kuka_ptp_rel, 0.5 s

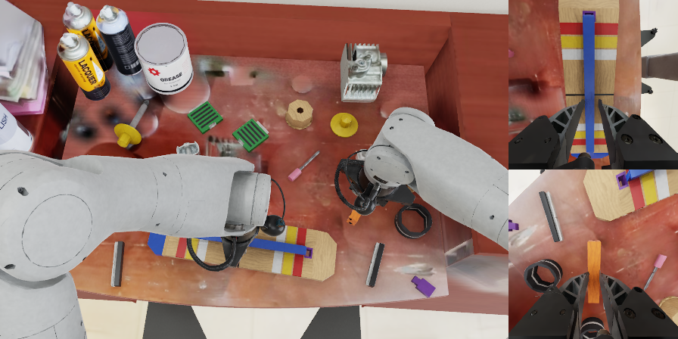R joints -154 44 137 -98 6 -20 64, 417 -219 69, 0 0 -100, 46 89 0, 18. L joints 136 86 -125 -112 -95 32 -23, 323 27 69, 0 0 -100, -100 10 0, 28. Camera 103 -12 972, 38 2 -93, 6 -100 0

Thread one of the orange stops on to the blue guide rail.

R: PTP_REL {A1 3.50, A2 -0.71, A3 0.98, A4 -0.56, A5 3.12, A6 -1.07, A7 3.70}
R: GRIP(0.0)
L: GRIP(28.8)
